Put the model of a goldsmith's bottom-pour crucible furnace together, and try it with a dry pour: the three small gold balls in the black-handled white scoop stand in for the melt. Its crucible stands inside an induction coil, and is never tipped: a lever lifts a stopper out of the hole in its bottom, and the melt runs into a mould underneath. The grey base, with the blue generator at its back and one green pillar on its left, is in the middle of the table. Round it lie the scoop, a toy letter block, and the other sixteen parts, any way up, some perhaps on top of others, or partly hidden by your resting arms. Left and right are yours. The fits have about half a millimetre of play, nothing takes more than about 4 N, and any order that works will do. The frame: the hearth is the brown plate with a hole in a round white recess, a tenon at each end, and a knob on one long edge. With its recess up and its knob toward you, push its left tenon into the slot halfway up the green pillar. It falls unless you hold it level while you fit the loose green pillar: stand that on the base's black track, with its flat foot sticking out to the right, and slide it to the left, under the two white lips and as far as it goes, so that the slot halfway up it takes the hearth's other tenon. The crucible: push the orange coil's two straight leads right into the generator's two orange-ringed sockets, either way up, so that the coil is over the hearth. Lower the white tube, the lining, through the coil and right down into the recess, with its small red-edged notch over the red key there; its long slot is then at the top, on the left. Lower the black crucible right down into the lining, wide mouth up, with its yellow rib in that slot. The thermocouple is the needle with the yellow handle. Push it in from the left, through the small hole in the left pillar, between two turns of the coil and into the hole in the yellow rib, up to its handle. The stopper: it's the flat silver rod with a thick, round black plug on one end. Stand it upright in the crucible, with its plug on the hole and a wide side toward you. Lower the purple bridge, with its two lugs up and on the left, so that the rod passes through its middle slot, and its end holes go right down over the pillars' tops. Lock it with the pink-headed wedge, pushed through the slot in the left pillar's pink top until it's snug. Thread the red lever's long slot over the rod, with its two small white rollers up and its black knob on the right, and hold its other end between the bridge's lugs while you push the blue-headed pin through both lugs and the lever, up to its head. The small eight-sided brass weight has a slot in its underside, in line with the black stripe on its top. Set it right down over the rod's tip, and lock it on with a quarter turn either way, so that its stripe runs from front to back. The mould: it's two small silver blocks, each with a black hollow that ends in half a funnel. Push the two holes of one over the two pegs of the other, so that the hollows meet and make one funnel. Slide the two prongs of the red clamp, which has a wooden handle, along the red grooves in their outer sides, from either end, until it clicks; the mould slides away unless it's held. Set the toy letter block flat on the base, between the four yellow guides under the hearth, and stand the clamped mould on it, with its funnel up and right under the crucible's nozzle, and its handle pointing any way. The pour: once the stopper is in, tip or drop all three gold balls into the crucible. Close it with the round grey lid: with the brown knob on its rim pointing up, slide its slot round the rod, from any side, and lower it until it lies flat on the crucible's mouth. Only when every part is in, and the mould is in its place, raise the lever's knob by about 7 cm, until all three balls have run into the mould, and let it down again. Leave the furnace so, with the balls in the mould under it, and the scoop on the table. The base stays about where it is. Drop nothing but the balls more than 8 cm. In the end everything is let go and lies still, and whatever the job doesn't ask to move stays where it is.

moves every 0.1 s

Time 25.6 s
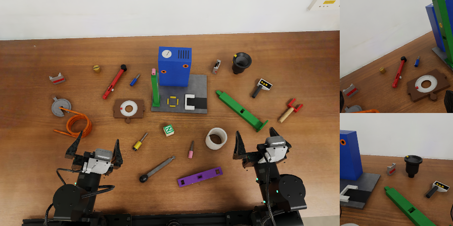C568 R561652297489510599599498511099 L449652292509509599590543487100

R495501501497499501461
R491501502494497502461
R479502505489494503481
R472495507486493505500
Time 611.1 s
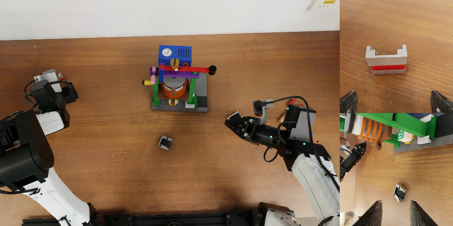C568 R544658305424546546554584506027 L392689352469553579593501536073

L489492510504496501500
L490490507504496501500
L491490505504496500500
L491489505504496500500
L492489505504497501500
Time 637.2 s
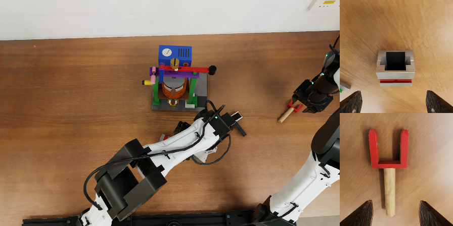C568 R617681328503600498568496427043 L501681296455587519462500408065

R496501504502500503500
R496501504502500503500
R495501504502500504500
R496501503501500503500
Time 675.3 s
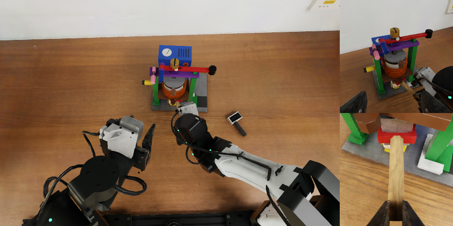C568 R511680315479569569596501529013 L484620292536530588593499463055

R497500506
R497500505
R498501503
hold
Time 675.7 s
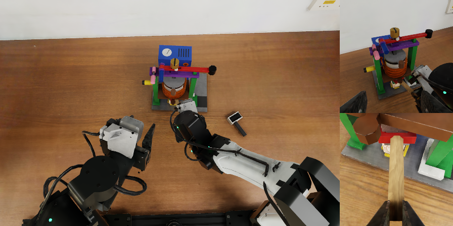C568 R510680317479569569596501529013 L484620292536530588593499463055

hold
hold
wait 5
R502506495500499499490
R503510492499499498490
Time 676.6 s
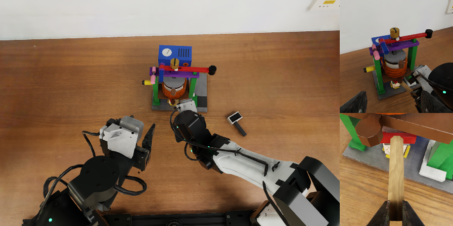C568 R510679318478568569596501530013 L484620292536530588593499463055

R506516488498499497490
R507517487497500496490
R508519486497500496490
R508519486497500496490
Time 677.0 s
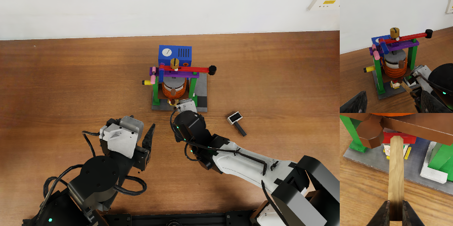C568 R509680318477568570595502530013 L484620292536530588593499463055

R506513491498500497490
R505506497499501498490
R504505497
R503505496
R503505496
R503504496
R503504496
R503504496
R503504497
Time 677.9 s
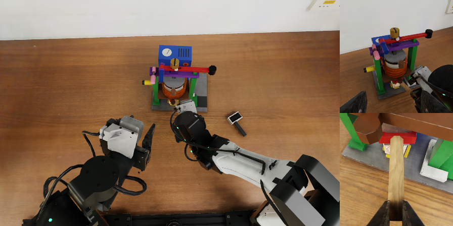C568 R510681318478568570596501529013 L484620292536530588593499463055

R504504497
R503504497
R503504497
R502504497
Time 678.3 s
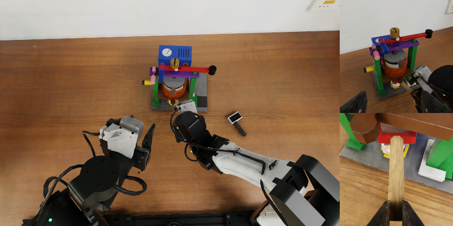C568 R510681318479568570596500529013 L484620292536530588593499463055

R502504497
R501502498
R500502498
R500502498
R500502498
R500501498
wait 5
R498498498
R497494497
R496491497500499500490
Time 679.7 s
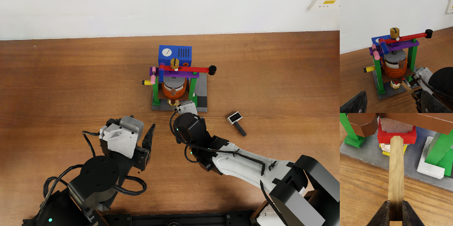C568 R511681317480568570596499529013 L484620292536530588593499463055

R495487498
R495488500
R494488502
R494489503501499503490
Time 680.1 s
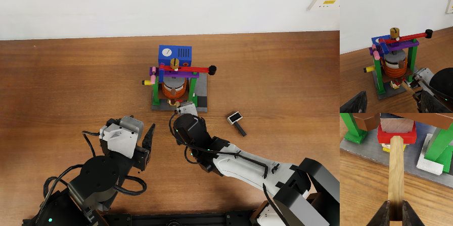C568 R511681316480569569596498529013 L484620292536530588593499463055

R494489504501499503490
R494489504501499503490
R494489503501499503490
R493489504501499503490
R493490504501499503490
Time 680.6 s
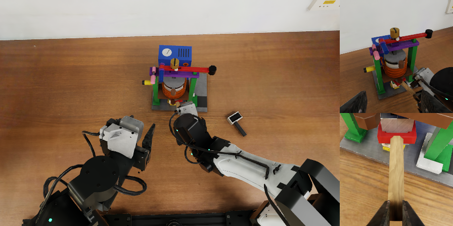C568 R511681315480570569596498529013 L484620292536530588593499463055

R493490505502499503490
R495491504502500503490
R496491505502500502490
R498492505
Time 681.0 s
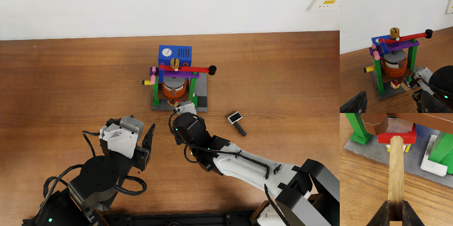C568 R510680315479570568595499531013 L484620292536530588593499463055

R499493504
R501497502
R501498502
R501499502
R501499501
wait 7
R502502502
R503504503501501501490
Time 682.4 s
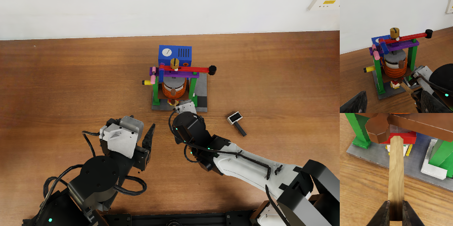C568 R509678316478569569595500531013 L484620292536530588593499463055

R503506504
R504510503501502500490
R504511502
R505510501
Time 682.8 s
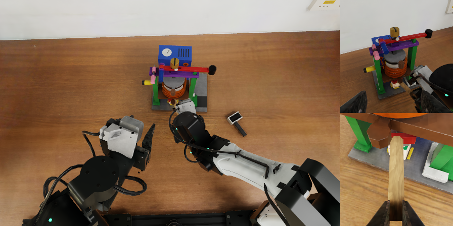C568 R509678317477568570595501530013 L484620292536530588593499463055

R506510501
R505510500
R506510500
R506510501
R506509500
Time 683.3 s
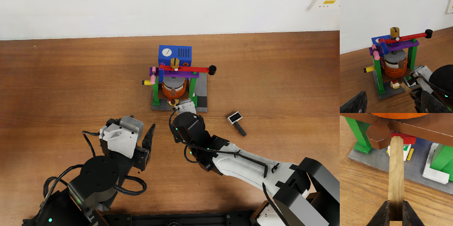C568 R509679317477567571595502530013 L484620292536530588593499463055

R506508499
R505507498
R505507498
R504507498
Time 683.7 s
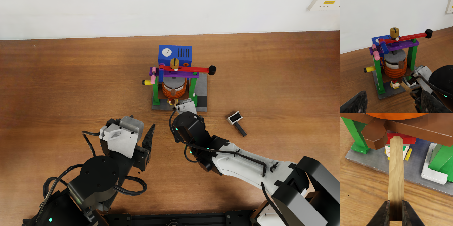C568 R509679318477567571596501529013 L484620292536530588593499463055

R503506498
R503506498
R502505497
R500505496
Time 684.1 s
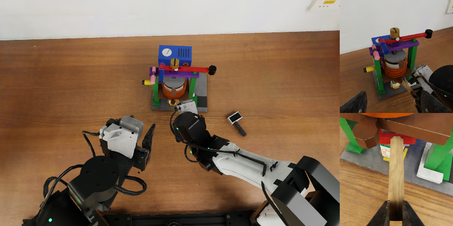C568 R510679318479567572596500528013 L484620292536530588593499463055

R498504496
R498503497
R498502497
R498502497
R498502498
R498501498
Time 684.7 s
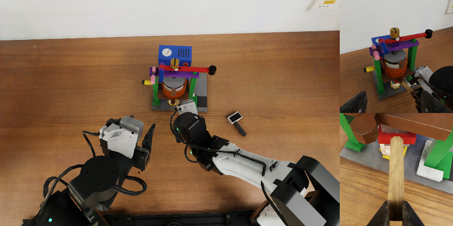C568 R510680318479567571596500528013 L484620292536530588593499463055

R498501498
R498500499
hold
hold
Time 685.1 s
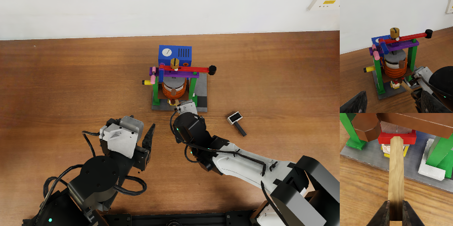C568 R510680317479568570596500529013 L484620292536530588593499463055

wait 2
R498502499500499500490
R496504498
R495506496501498500490
R498504498
R501504499500500500490
